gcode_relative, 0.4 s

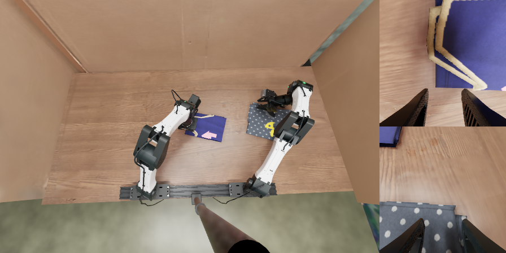R 464 -367 61, 19 68 -71, 97 -23 3, 43. L 328 54 52, -4 -3 -100, -22 -97 4, 39. Camera 29 39 930, 33 0 -94, -2 -100 -1

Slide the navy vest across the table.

T2 G91 G1 X-0.1 Y0.7 Z0.2 A0.0 B0.2 C0.2 S40.2
